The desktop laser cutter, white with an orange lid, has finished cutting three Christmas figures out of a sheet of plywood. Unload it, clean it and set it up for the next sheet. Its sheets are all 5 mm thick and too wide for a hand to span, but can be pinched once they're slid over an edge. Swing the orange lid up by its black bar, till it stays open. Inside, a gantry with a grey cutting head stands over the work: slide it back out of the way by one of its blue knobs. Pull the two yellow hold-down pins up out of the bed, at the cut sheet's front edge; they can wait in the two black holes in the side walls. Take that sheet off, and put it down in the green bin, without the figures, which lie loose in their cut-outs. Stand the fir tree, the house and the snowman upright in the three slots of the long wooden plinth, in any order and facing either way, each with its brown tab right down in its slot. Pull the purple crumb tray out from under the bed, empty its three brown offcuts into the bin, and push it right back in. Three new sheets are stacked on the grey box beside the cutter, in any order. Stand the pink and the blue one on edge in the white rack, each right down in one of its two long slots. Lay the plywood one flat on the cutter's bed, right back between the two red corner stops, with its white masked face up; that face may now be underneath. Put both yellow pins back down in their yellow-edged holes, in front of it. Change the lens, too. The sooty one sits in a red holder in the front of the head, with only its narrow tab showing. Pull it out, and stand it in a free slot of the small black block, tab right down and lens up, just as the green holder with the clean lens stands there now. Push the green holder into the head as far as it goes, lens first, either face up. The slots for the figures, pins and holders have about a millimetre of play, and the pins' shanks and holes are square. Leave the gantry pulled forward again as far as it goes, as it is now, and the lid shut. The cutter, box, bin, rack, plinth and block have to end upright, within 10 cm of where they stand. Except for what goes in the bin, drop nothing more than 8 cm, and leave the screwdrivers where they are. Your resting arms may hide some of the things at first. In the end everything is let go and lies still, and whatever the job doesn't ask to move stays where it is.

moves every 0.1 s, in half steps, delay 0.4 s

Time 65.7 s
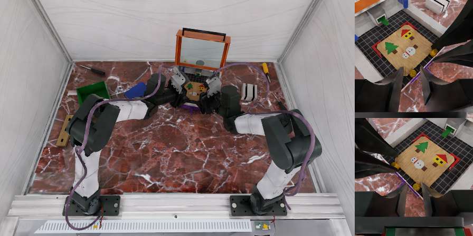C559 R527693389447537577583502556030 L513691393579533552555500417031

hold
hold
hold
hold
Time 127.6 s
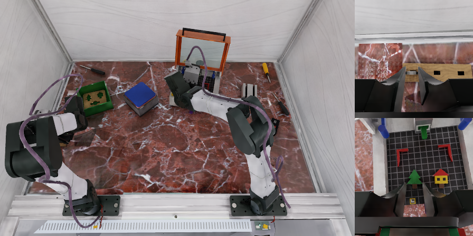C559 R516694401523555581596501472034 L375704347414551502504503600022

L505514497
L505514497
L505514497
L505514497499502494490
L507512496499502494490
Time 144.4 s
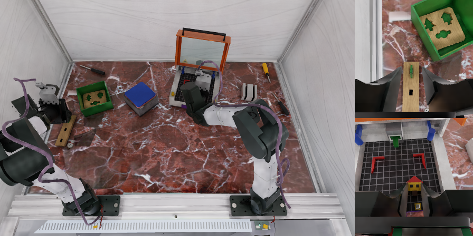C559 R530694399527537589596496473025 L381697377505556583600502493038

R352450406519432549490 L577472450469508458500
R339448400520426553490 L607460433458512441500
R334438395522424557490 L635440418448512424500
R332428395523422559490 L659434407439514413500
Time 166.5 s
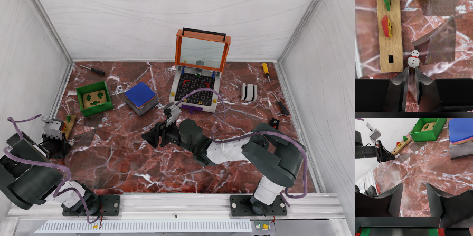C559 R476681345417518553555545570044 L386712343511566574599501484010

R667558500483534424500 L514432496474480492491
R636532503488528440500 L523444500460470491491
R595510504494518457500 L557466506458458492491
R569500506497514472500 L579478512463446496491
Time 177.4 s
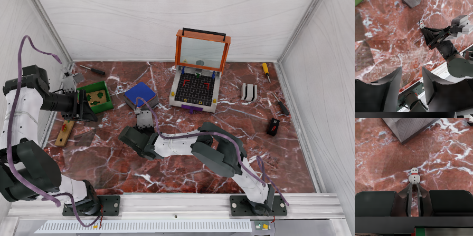C559 R469711359490555583599499513009 L426669350559574532581446475038

R419362464525392562492 L565504488488500472500
R425380458540388560492 L551494491492500479500
R427384450555388558492 L535486496494498482500
R435384448567394556492 L523476496497498483500
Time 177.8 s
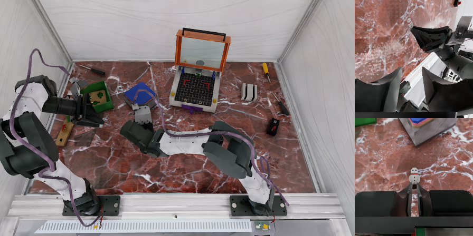C559 R464700356469556577595509531009 L431676350577561519564424486038

R441378447576400558492 L520476495495498484500
R451390452574414552492 L521476492495498484500
R463420457569426543492 L521476492495498484500
R477456465551446528492 L518478492496498486500
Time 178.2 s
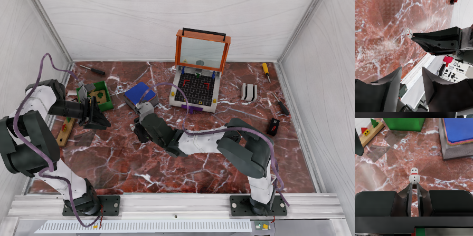C559 R458693353428538558568523569009 L436679350579559517561422488038

R488476472536462518492 L516482491496500489500
R496476477526474513492 L511486491496500493500
R498472480520482511492 L507492491
R500474484517486509492 L501496495
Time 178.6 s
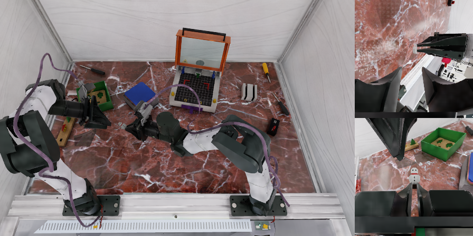C559 R452683350406509534535512593009 L437678350581556518559420488038

R502480487513490506492
R503484489510492506492
R503486489510492506492
R502488492507494505492
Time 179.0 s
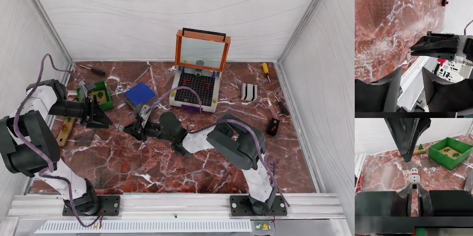C559 R450682348403502525525506597009 L439676349583553517555417489038

R503492494506496503492
R502496496
hold
hold
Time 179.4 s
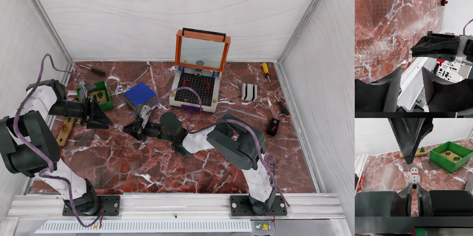C559 R450681347403500523523504597009 L439676349583553517555417490038

hold
hold
L508510509501498502500
L517516518504496502500
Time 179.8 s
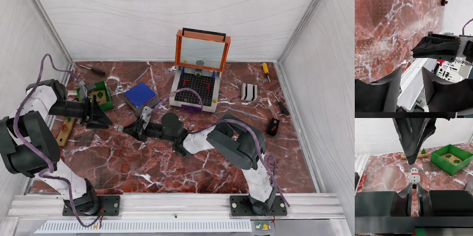C559 R451680346402498521521501598009 L439675349583553517555417490038

L529524518
L537526520506498503500
L537524515505500501500
L535522512505502501500
L521514513
L513508514
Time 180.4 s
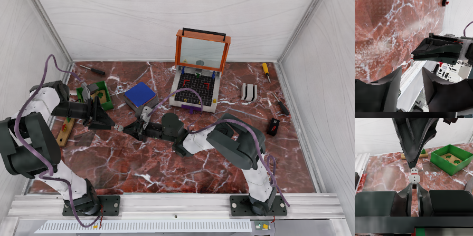C559 R451680346402498521521501598009 L442677349583554517555417491038

L504504514
L502502511
L502502508
L502502508
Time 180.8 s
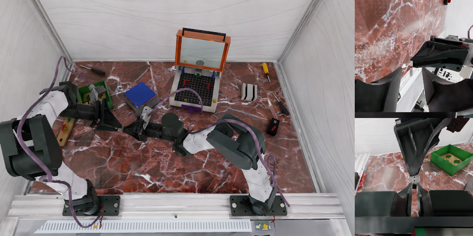C559 R451680346402498521521501598009 L447680349583554516556418490038

L503502505
L502502503
hold
hold
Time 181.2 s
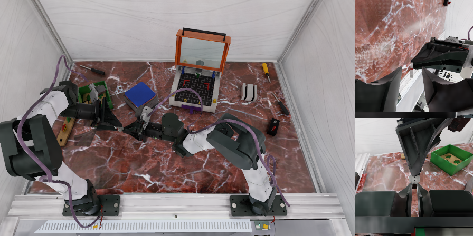C559 R451680346402498521521501598009 L447680350583554516556418490038

hold
hold
L502500499499500498462
L502500499499500498462
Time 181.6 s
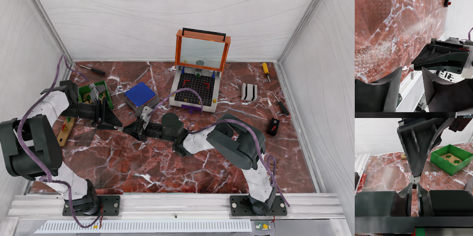C559 R451680346402498521521501598009 L447681351582554517556418488038

L502500499499500498476
hold
hold
hold
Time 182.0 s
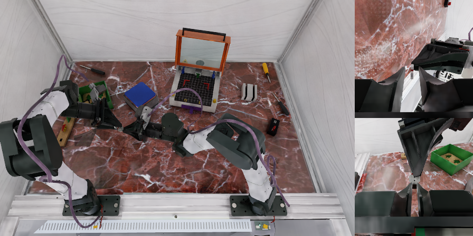C559 R451680346402498521521501598009 L447681351582554517556418488025

R500498500500500500526
R500498500500500500526
R500496500501498502523 L500500496
R500494500 L500500493498502501497
R520492495 L480492486499504503497
R542492489 L458484480499504505497
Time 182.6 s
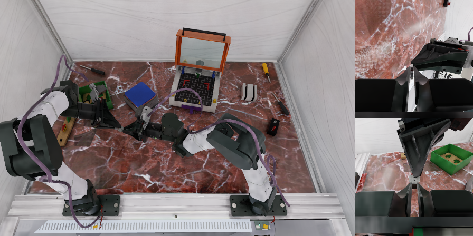C559 R451680346402498521521501598021 L447681350583554517556418489004

R557494487 L413492486507504524497
R558488492503500505500 L373504500515502542497
R535482496504498507500 L330528511524500569497
R516482495504496507500 L304550513526498587497
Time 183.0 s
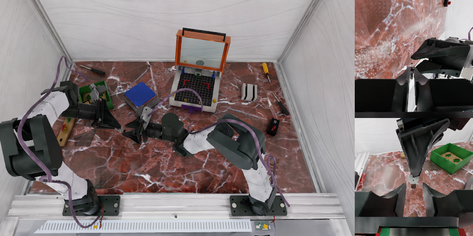C559 R452681346402500521521502598034 L447681349583554516556418488004

R501482497504496507500 L286558510521496599497
R498484497504496507500 L274554514520492604497
R499484498504498507500 L275542520518490605497
R499486498504498507500 L279532523515488605497
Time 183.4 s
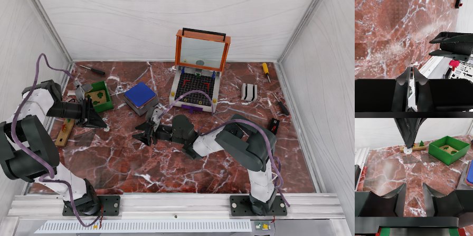C559 R460683345403502523523502597034 L430681350573564524568429484004

R499488498503498505500 L303526520510486592497
R501494497 L324522515508486581497
L365532507503488561497
L400544503501490546497
